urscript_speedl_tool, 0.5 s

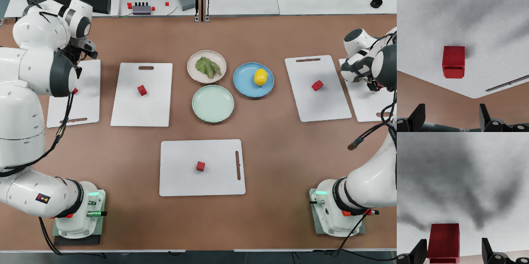R 866 1006 630, 69 68 -23, 32 -1 95, 67. L -627 933 618, -46 68 -58, 78 -1 -62, 67. Camera 1038, -1 93 36, 100 1 0

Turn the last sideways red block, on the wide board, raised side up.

speedl(in_tool([-0.063, 0.001, -0.056, 0.00, 0.00, 0.00]), a=5) # right
rq_move(61) # right
speedl(in_tool([0.000, 0.000, 0.000, 0.00, 0.00, 0.00]), a=5) # left
rq_move(62) # left
